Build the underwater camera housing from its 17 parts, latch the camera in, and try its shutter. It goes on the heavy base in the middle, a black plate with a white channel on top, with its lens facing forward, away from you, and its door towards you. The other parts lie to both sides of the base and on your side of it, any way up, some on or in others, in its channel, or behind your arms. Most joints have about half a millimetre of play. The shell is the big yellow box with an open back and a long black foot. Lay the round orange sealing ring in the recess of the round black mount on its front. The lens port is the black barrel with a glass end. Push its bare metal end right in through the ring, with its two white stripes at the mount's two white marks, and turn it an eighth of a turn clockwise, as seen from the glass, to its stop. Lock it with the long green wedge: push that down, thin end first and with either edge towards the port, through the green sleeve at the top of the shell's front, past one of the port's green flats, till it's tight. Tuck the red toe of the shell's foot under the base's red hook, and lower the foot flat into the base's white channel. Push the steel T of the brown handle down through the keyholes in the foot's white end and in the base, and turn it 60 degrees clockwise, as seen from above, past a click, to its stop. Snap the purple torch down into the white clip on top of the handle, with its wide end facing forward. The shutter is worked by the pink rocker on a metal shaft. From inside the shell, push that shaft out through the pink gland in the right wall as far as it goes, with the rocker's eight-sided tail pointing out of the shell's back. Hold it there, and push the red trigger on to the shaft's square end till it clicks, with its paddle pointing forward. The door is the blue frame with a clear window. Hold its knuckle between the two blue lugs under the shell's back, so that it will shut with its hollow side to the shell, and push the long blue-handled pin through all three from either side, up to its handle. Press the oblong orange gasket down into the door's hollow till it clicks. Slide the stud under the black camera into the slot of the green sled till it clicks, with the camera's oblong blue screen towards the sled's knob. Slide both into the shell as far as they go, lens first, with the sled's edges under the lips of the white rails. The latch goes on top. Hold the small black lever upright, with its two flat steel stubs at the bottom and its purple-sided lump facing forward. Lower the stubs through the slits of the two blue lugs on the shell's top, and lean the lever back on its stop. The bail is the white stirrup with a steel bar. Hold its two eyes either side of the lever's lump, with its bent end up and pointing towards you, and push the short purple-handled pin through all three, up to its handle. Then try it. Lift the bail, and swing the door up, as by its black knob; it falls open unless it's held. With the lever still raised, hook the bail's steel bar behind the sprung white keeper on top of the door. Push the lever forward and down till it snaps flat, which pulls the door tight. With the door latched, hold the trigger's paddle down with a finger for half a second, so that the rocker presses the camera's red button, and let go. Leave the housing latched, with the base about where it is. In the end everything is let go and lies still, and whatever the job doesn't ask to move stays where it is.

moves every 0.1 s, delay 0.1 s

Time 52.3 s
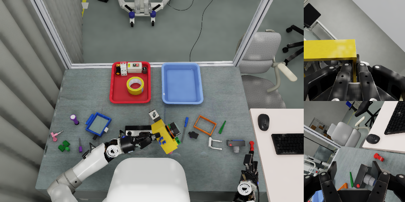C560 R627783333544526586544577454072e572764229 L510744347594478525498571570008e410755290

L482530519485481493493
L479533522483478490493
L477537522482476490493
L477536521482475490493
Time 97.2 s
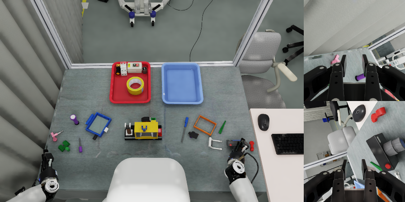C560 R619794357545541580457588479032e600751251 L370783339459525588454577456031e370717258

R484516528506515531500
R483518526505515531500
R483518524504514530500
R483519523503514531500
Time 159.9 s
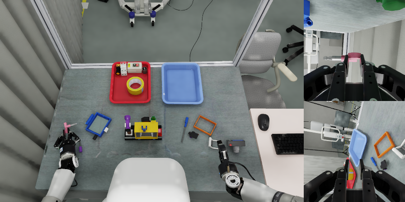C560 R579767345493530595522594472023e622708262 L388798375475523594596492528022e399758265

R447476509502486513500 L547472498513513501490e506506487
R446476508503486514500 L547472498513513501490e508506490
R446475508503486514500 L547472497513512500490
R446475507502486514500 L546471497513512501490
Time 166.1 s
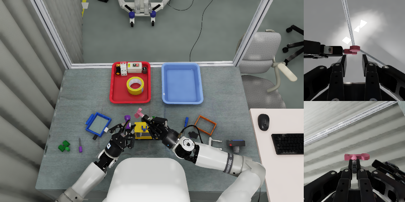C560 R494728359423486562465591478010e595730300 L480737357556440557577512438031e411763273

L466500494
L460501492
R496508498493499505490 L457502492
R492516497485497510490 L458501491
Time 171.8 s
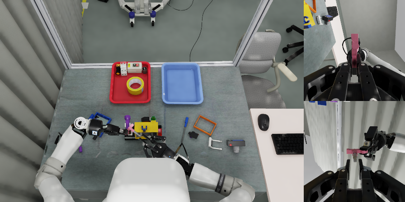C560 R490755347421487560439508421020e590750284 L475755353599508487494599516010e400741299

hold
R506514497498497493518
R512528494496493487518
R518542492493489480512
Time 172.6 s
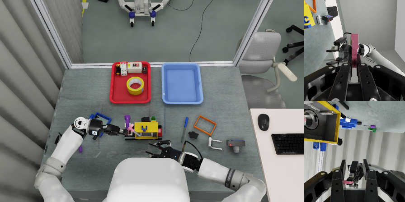C560 R498781340413530538464514408038e597741288 L475755353599508487494599516010e400741299

R516552492489486474500
R513550492490486474500
R512550491490485473500
R508538493492488479500
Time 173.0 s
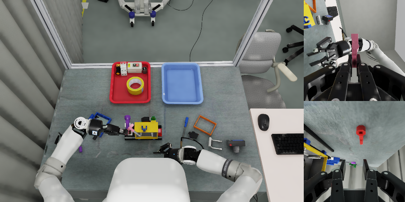C560 R505804336427567512489506401038e593737297 L475755353599508487494599516010e400741299

R505526496495492486500
R502513498497496493500
R499503500
hold
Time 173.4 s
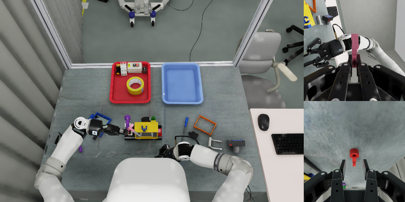C560 R507813334439579500500500400038e586737303 L475755353599508487494599516010e400741299

hold
hold
R495508499
R490516499500500499500
R488516497
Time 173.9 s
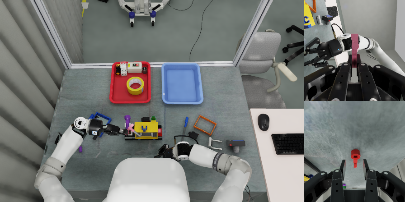C560 R506815335440580500500500400038e585738303 L475755353599508487494599516010e400741299

R489513497
R493510498
R495507498
R498504499500500500462
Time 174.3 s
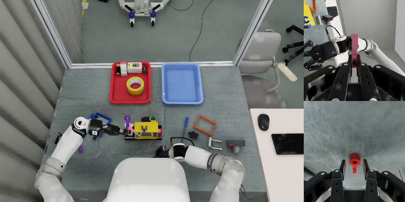C560 R503820334440580500500500400038e580741304 L475755353599508487494599516010e400741299

R499502499500500500462
R500501499500500500476
R500501499500500500479
R500501499500500500479
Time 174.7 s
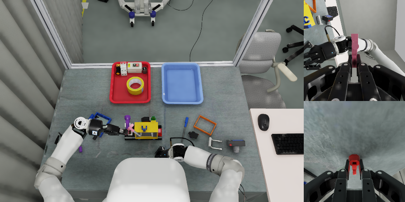C560 R502820334440580500500500400021e580741304 L475755353599508487494599516010e401742299

R500501499500500500479
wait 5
R500496499 L510508502500496499491
R500492499 L520517503500491498491
R501483501 L532529500499487497491
R501475503 L538536500499484496491
R524481508507504498490 L537541494497482495491
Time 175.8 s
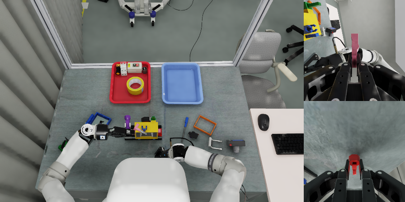C560 R502816333440580499500499400021e583739303 L484763355600505504494599516010e404748295

R547490511513507496490 L534543490496480495491
R559495509514509493490 L523549490493478495491
R558494507514509493490 L513551492491476495491
R558493505515509492490 L502543497492481496491
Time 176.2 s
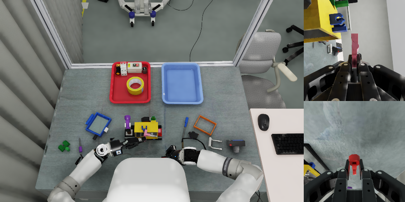C560 R519812336447583520491518402021e596734296 L495781354593500536497600509010e411759284

R558493504515510491490 L497531500494487495491
R557493502514510491490 L497515504497493497491
R557492502513510490490 L500505500
R557491501513510489490
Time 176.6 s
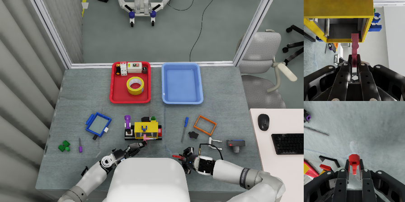C560 R543808339463581545482541411021e608727285 L495792353586499550501600501010e417764277

R557489501514510489490
R557489500513510489490
R557489499513510488490
R556487498513511488490
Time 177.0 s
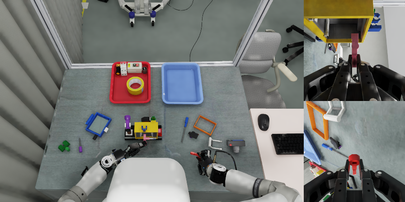C560 R566803340484574566479562425021e615721275 L494792354586499550501600501010e417764277

R555487497512511488490
R555486496512510487490
R556485496512510487490
R556484495512511488490
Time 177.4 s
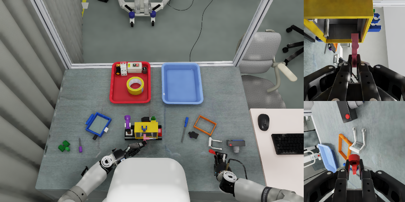C560 R589797339508560580482579442021e619716268 L494792354586499550501600501010e417764277

R555483494512511487490
R554483492511511487490
R554482491511511488490
R545484492509508489490 Le503502497
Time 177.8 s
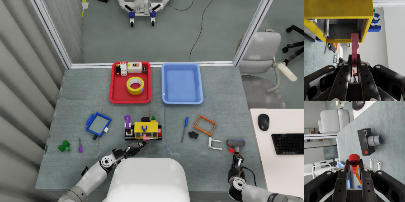C560 R611789336530541586490591460021e620714263 L494792354586499550501600501010e417764277

R536487493507507491490 Le504503496
R528488494506506493490e501503484 L502501499
R525491493504505494490 L502500499
R501497504502494486490
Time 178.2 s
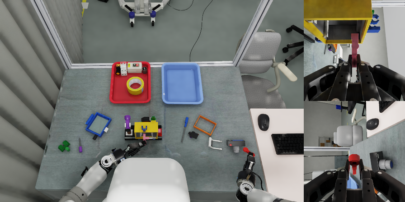C560 R625784334542527586498596471021e621715259 L494792354586499551501600501010e417765276

R477498517501484477490
R466501521502482474490
R466500521503482473490e492524502
R465501520504483473490e491524501
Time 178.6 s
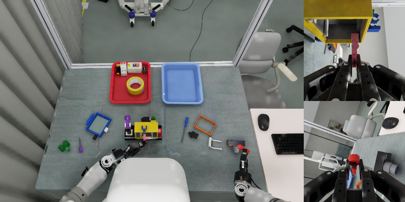C560 R616783340529513595537590477021e619720260 L494792354586499550501600501010e418765276

R466501517505485474490
R465501518506485473490
R464499519507485472490
R464499517508487473490
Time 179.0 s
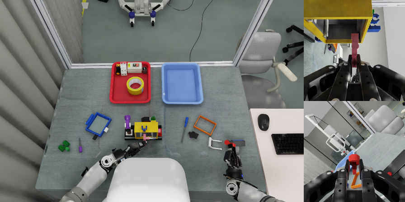C560 R600784347506499600574567496021e615729262 L494792354586499550501600501010e418765276

R464499517510487473490
R463500517511487472490e487519509
R463499516511488472490e487517509
R464501514511490473490
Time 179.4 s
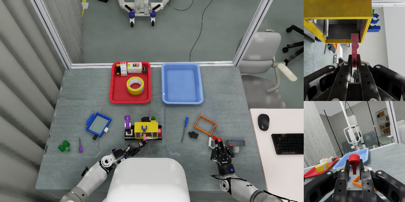C560 R584784354482488598594528520021e610736268 L494792354586499550501600501010e418765276

R463500515513489473490
R462500515514489473490
R463501514515490473490
R463501513516490473490
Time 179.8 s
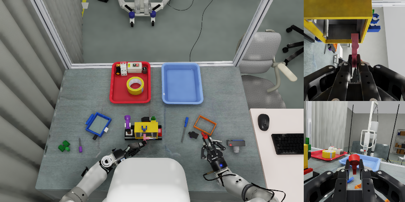C560 R569785358460483590591483537021e605741274 L494792354586499550501600501010e418765276

R462501514516490473490
R463501514517490474490
R463500513518490475490e481507520
R463501513519491476490e479506521
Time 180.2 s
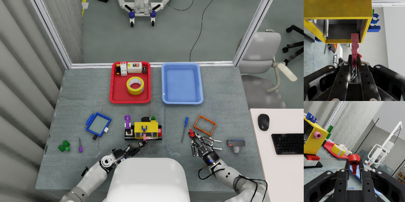C560 R553787363440485578568440541021e598743283 L494792354586499550501600501010e418765276

R464501513520492477490
R462502512520490476490
R463502512521490476490
R464502512522490477490
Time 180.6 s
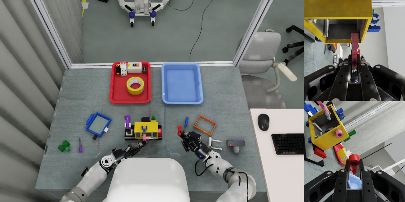C560 R538790367424490565535410527021e589745292 L494792354586499550501600501010e418765276

R463501511522489478490
R471500510517492483490
R479499508513494488490
R490499504507497494490
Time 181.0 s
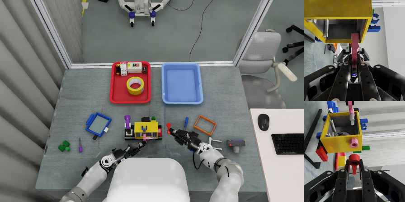C560 R525792370415499552504400504021e580744301 L494792354586499550501600501010e418765276

R496497503 Le503502497
R500497502 Le503502497
R500497502
R500497502
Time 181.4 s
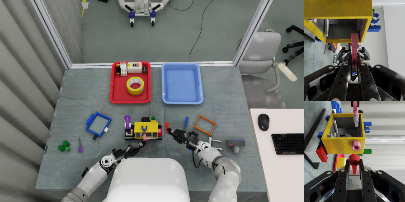C560 R523792371414500551500400501021e578744302 L494792354586499550501600501010e418765276

R500497502
R500497501
hold
hold
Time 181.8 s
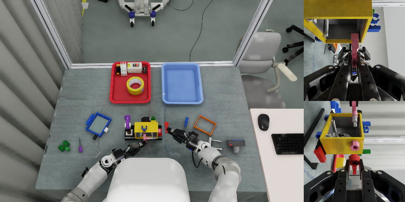C560 R523791371414499551501400500021e578744302 L494792354586499550501600501010e418765276

hold
hold
L500501508
L499501516
L498498522500500501491
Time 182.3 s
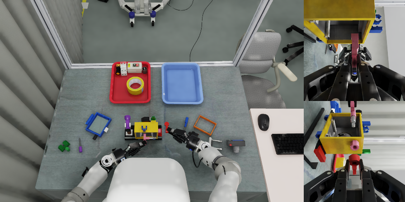C560 R523791371414499551501400500021e578744302 L494793355587499550501600501010e419765277

L499498522
L499498519
L500498515
L501498509
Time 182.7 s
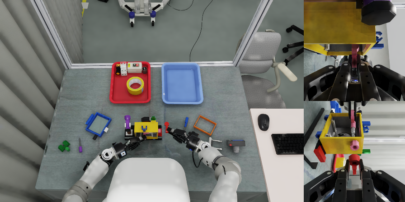C560 R523791371414499551501400500021e578744302 L494793363587500550499600500010e422764283

L502498504
L501499502
hold
hold
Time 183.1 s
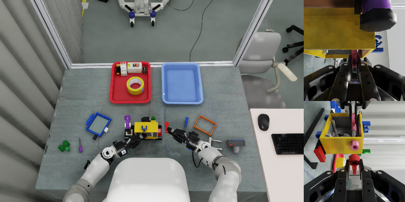C560 R523791371414499551501400500021e578744302 L495792364587500550500600501010e424764284

hold
L501499501
L502499501
L504499501
L504499501
L504500500
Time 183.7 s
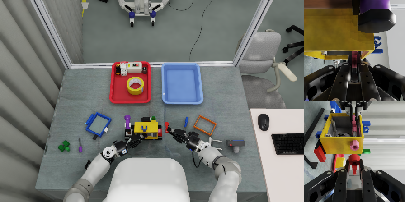C560 R523791371414499551501400500021e578744302 L496792364586500550500600501010e424764285

L504501500
L506500499
L507500499
L507500499
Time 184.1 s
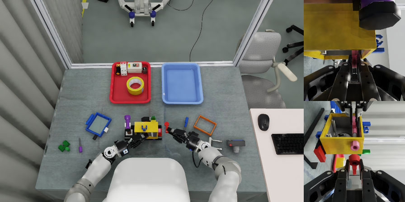C560 R523791371414499551501400500021e578744302 L497792365586500551500600501010e425764285

L500500500
L500500500
hold
hold
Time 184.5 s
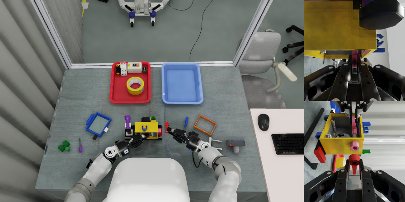C560 R523791371414499551501400500021e578744302 L498792365587500550500600500010e426764285

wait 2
L500499499
L501499498
L504500498
L506500498
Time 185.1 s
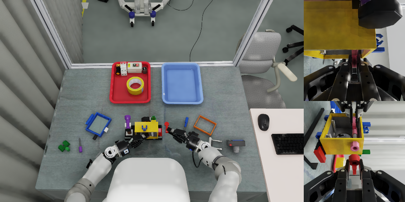C560 R523791371414499551501400500021e578744302 L498792365586500550500600501010e425764285

L507500499
L507500499
L506500499
L506500499
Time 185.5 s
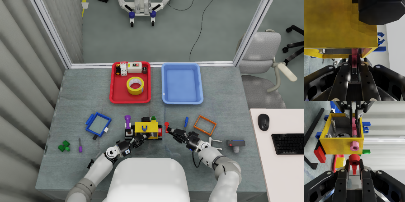C560 R523791371414499551501400500021e578744302 L500792364586500550500600501010e426764285

L506500499
L506500499
L507500499
L508500499
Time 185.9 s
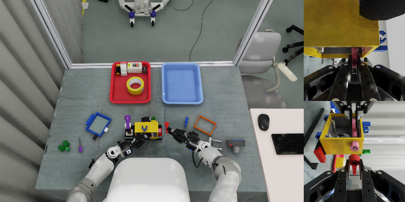C560 R523791371414499551501400500021e578744302 L501792364586500550500600501010e427764285

L509499500
L508499500
L506500499
L505500499
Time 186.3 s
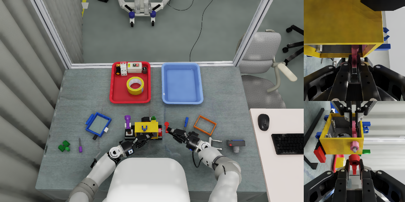C560 R523791371414499551501400500021e578744302 L504792364586500550500600500010e429764286

L506500499
L506500499
L504500499
L503500499
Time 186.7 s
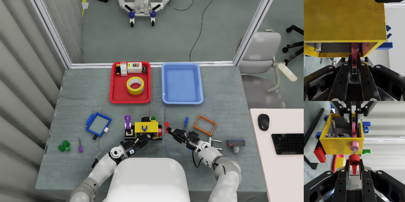C560 R523791371414499551501400500021e578744302 L505792364586500550500600501010e430764286

L502500499
L502500499
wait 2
R497500501500499500490 L502500500
R495500502 L503500500
R495500503 L503500499
R495500502 L502500499
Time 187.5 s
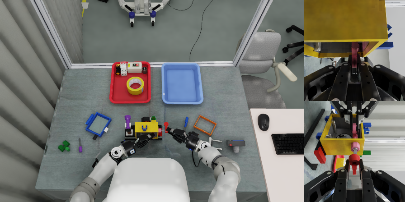C560 R522791371413500550500400500021e577744302 L505792364586500551500600501010e430764286

R495500501 L502500499
R495500500 L502500499
R495500500 L502500499
R494500499e500505495 L502500499
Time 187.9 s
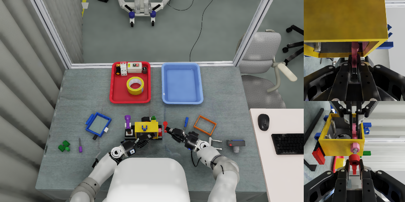C560 R521791372414500550500400500021e576744303 L505792365586500551500600501010e430764286

R494500499e500506494 L502500499
R495501499499500501490 L502500499
R494501499 L502500499
R492501498 L502500499
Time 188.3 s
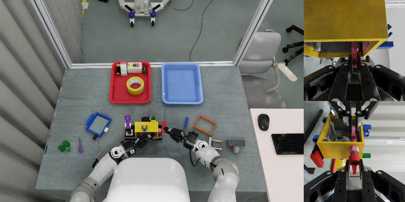C560 R519791372413499550500400499021e576745302 L505792365586500551500600501010e430764286

R492501498 L502500499
R492501498 L502500499
R493501498 L502500499
R494501498e499505496 L502500499
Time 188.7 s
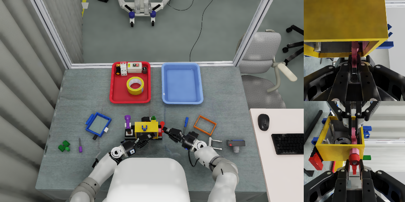C560 R517791372413499550500400499021e576746302 L505792365586500551500600501010e430764286

R495501499e499505495 L502500499
R497501498 L502500499
R496501498 L502500499
R496501498 L502500499
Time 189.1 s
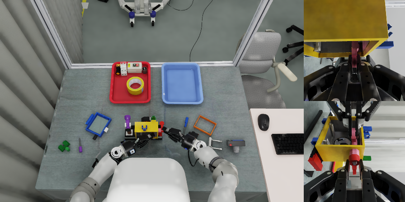C560 R517791372413500550500400499021e576747301 L505792365586500551500600501010e430764286

R496501498 L502500499
R497501498 L502500499
R497501498 L502500499
R497501498 L502500499
R497501498 L502500499
R497501498499499501514 L502500499500500500514
R497501498499499501509 L502500499500500500509
R497501499500500500507 L502499499500500499506
R502500501
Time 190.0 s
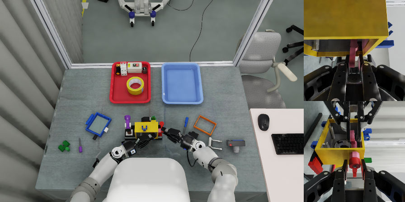C560 R515791371413499549501400500030e575747301 L506792364587500550500600501019e431765286

R502500500 L498501500
R502500501
R506500498 L492501497
R510500496 L486500493
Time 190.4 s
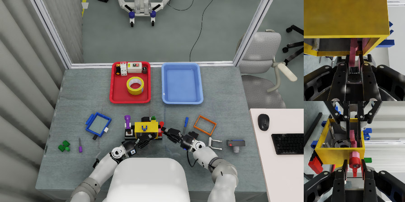C560 R516791371413499549501400500030e576747300 L506792364587499550500600501019e430765285

R516501492 L477501488
R520501489 L472502484
R519505498493509507500 L469487489488499493500
R516508509487519513500 L470471494476499485500
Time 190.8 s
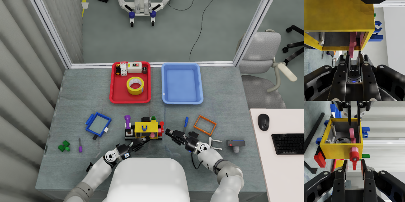C560 R522791369414498552503400501030e580747298 L497790359586499551503600497019e422765281

R512511511485522515500 L472465505474498483500
R512511511486521516500e495517481 L474469513474497484500
R511512512486521517500e492517482 L476469529475494484500
R511513511485522517500 L476472541476491485500
